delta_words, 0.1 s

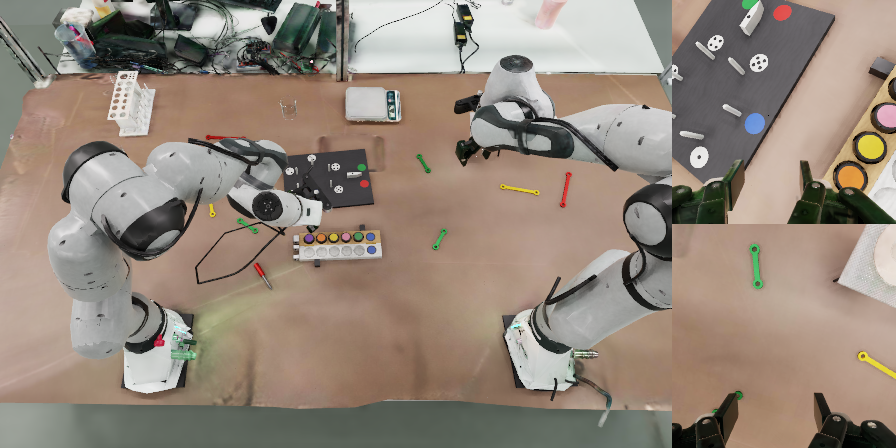R 389 1067 748, 0 100 0, 94 0 35, 67. L -87 1207 649, 21 89 41, 60 21 -77, 50. Camera 1286, 0 89 45, 100 0 0

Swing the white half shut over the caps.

R tipaway 0 close 1 L right 9 away 7 tipaway 4 ccw 5 tipright 3 open 1
